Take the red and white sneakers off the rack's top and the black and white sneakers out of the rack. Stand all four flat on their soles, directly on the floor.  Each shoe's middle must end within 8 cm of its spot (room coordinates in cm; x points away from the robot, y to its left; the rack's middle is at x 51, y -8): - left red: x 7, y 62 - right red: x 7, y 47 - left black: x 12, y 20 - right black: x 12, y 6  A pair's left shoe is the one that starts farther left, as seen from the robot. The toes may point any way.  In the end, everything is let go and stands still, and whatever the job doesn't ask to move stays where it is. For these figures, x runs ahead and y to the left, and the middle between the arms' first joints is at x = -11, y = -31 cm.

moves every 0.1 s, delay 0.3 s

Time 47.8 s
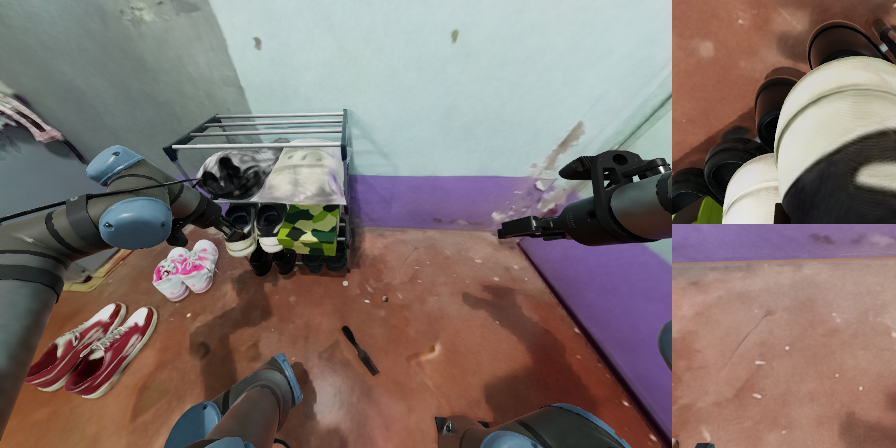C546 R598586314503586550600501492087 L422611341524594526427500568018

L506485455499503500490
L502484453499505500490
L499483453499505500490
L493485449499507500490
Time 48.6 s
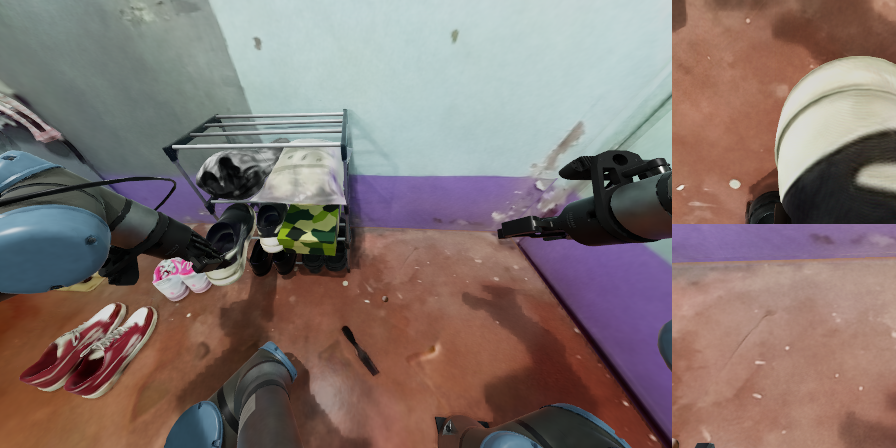C546 R598586314503586550600501492087 L424601310527594522435501576018

L455523460497516498490
L447536473498517498490
L444540479498517498490
L443543485498517498490
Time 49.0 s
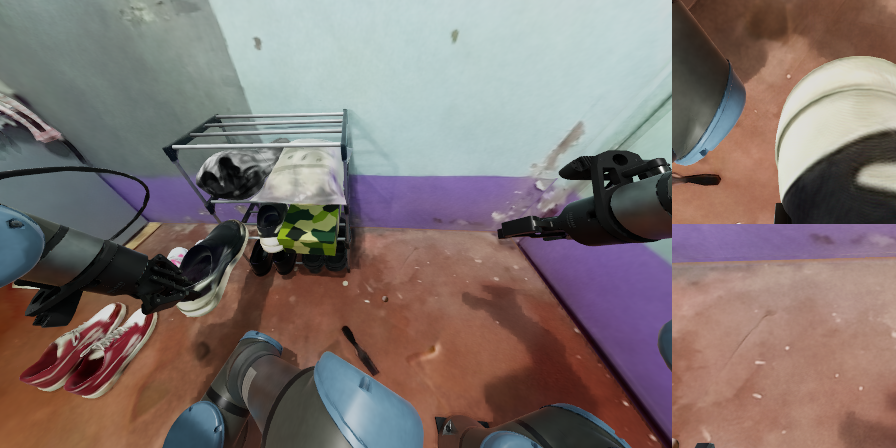C546 R598586314503586550600501492087 L414602290530594513447505585018

L443543485498517498490
L443543485499518498490
L443543484499518498490
L444544485498517498490
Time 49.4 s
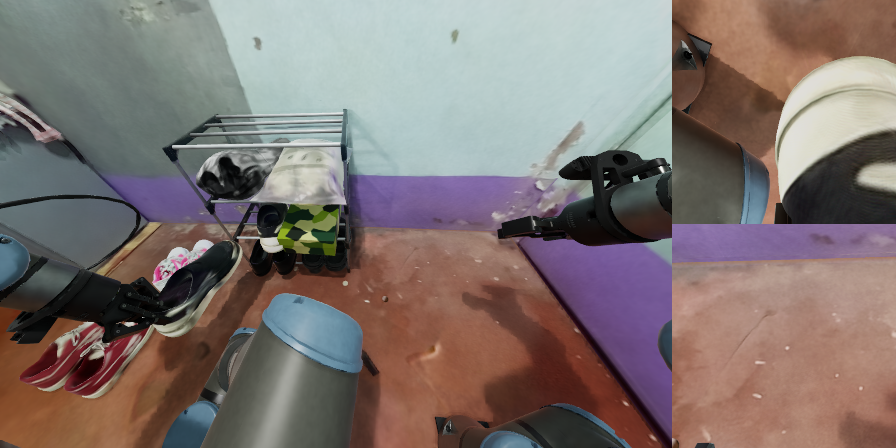C546 R598586314503586550600501492087 L391619282535594503469509595018

L446545485498516498490
L453551487498514499490
L460555487499512499490
L475561491499507499490
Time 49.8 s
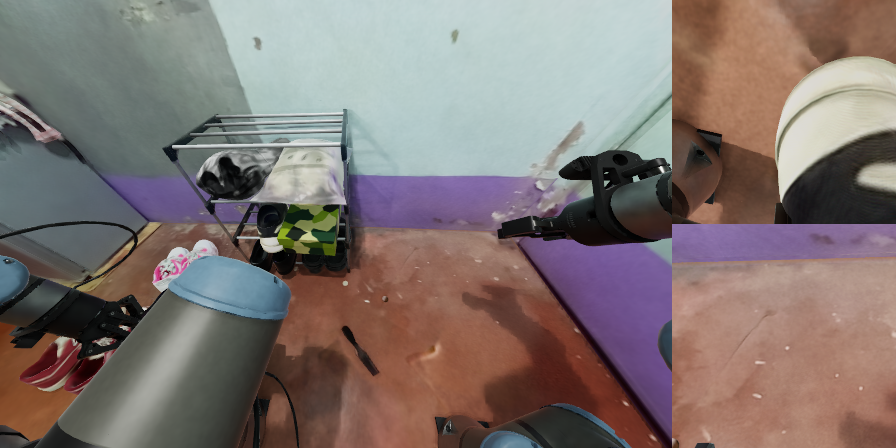C546 R598586314503586550600501492087 L373632277536593495488510599018

L485564492500504499490
L494557495
L496548496
L499533498
